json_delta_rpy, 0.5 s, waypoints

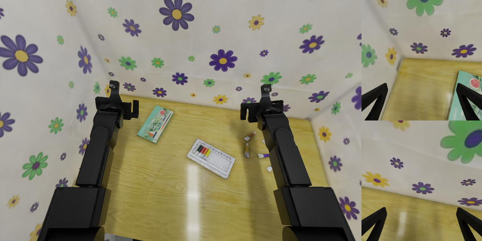R 601 -283 152, 82 -12 -55, -2 -98 18, 99. L 607 257 168, 85 8 -53, 0 -99 -15, 99. Base. Camera 214 28 678, 51 -1 -86, 0 -100 1

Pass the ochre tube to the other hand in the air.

{"right": {"position": {"x": -106.3, "y": 11.8, "z": -59.3}, "rotation": {"roll": 10.8, "pitch": 30.4, "yaw": -8.2}, "grip": 0.35}, "left": {"position": {"x": -38.4, "y": -66.9, "z": -0.9}, "rotation": {"roll": -31.2, "pitch": 2.3, "yaw": -13.7}, "grip": 0.29}}
